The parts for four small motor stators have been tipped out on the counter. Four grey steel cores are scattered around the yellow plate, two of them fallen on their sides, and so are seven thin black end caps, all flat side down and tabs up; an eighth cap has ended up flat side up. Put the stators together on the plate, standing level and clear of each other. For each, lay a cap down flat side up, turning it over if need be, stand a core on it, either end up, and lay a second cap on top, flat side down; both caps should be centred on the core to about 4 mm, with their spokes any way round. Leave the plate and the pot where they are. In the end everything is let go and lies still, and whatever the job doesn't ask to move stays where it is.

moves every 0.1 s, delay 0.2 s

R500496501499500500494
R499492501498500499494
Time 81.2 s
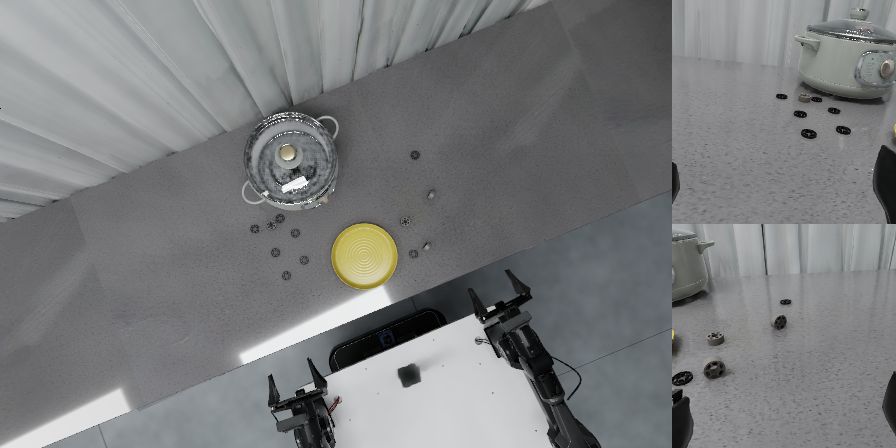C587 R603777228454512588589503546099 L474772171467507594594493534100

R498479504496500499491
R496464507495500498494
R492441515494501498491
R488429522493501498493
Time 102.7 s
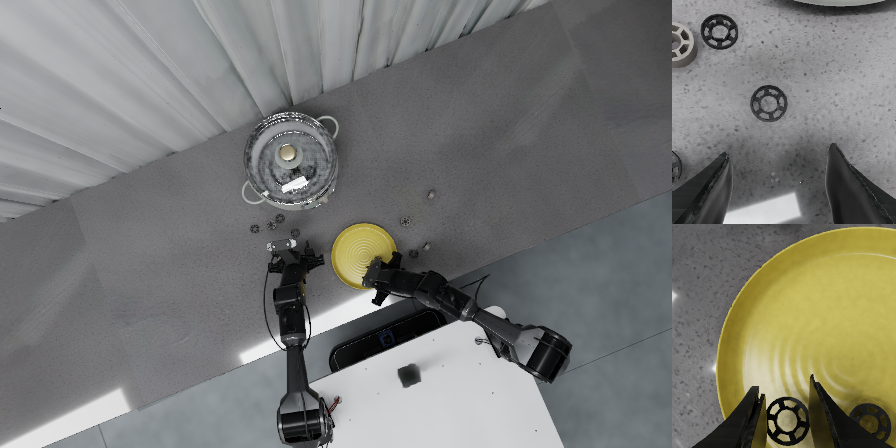C587 R525789230442581511542518589020 L478789248500586551598491516047

L492496511506503509500
L492496511506503508500
L493495511506503508500
L493495510506502507500
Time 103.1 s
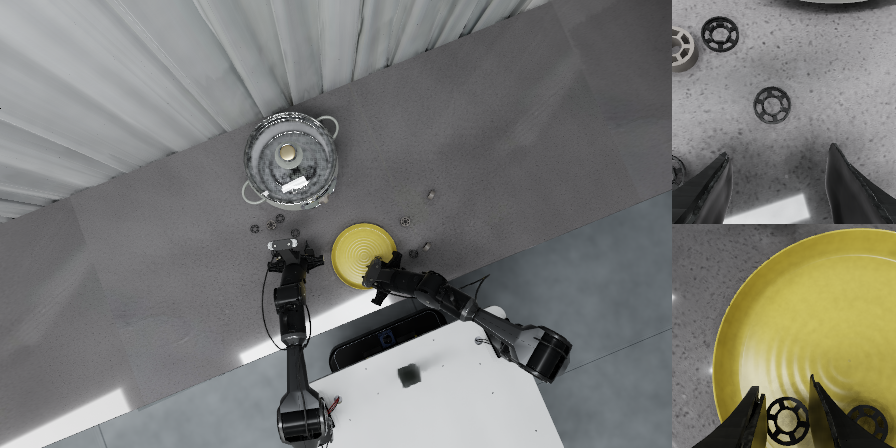C587 R525789230442581512542517589020 L477790248498586551599494514047

L495495508505502506500
L497497506504501503500
L498498503
L499499502
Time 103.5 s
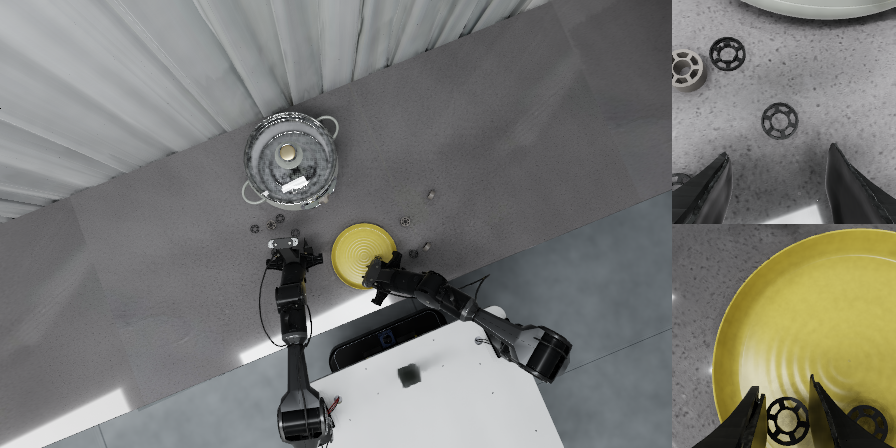C587 R525789230442581512542517589020 L476789250495583555599499511047

hold
hold
hold
R497500501 L499500504
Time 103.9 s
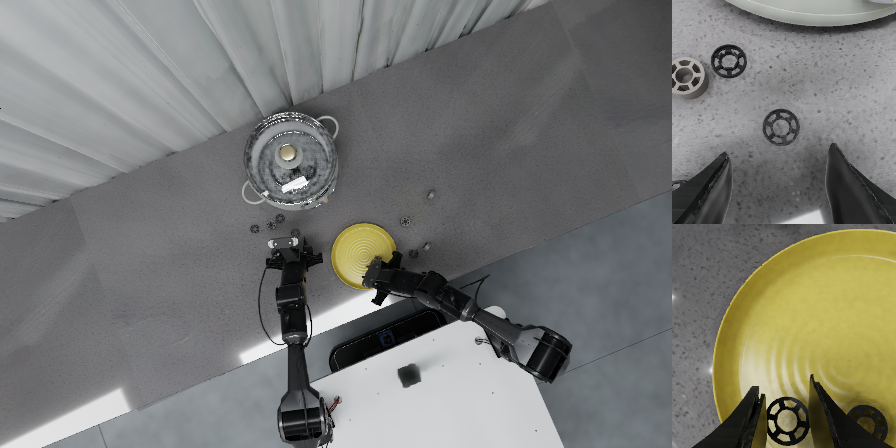C587 R525789230442581512542517589020 L476789251494583556599500511047

R494500502 L499501509
R488501505 L499505515
R483503508 L499508519
R482510508 L499515515
R484515507 L499519511500499500500
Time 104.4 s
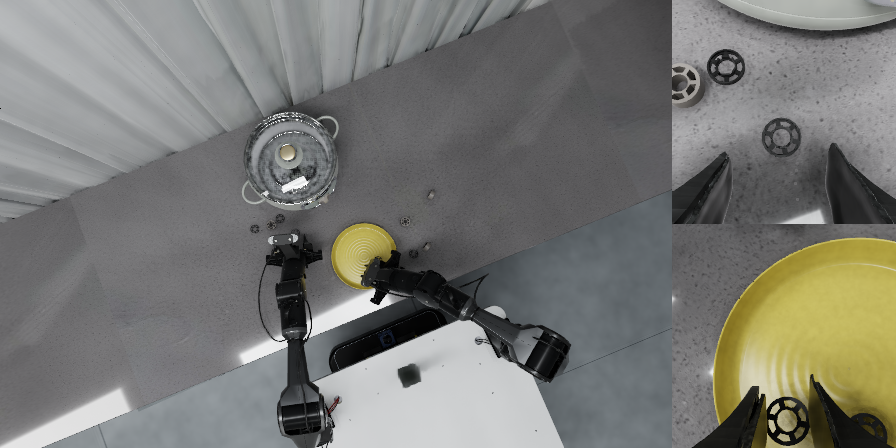C587 R523789231442580512542517589020 L475791253494583555599500511047

R489517505 L500514507
R492517504500500499490 L501510504
R494512502 L501509501499500500500
R496510501 L501510499
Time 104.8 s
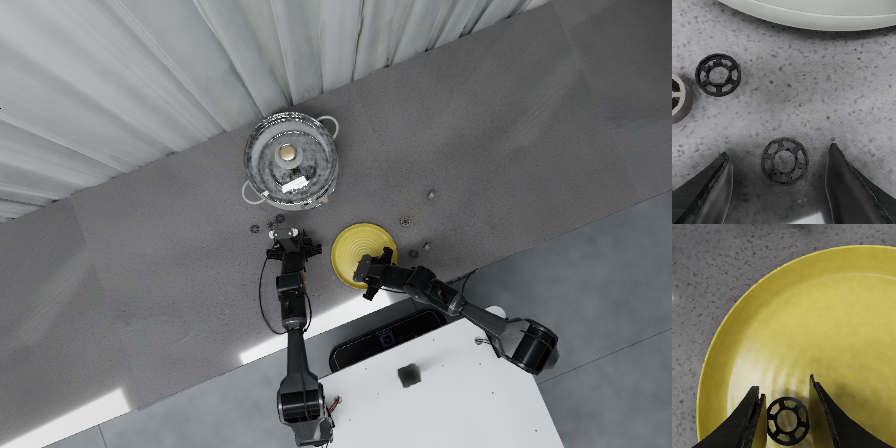C587 R519793233443581512542517589020 L475796257494583556599500511047

R497506500 L502511497496500499460
R498504499 L502512497496500499460
R499503499499500499518 L501510496496500499466
R499503499499500499518 L501509495496500499477
